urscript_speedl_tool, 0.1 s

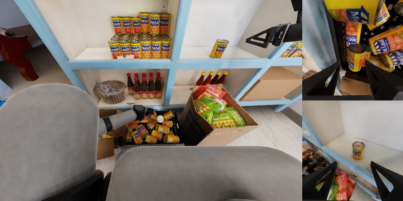R 457 107 495, -56 35 76, 80 0 59, 88. L -96 611 428, -15 95 27, 7 29 -96, 65. Base. Camera 234, 1 72 70, 100 -1 0

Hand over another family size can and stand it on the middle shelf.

speedl(in_tool([0.000, 0.000, 0.000, 0.00, 0.00, 0.00]), a=5) # right
rq_move(1) # right
speedl(in_tool([-0.005, -0.005, -0.143, -0.04, 0.01, 0.01]), a=5) # left
rq_move(71) # left
set_base([0.000, 0.000, 0.00])
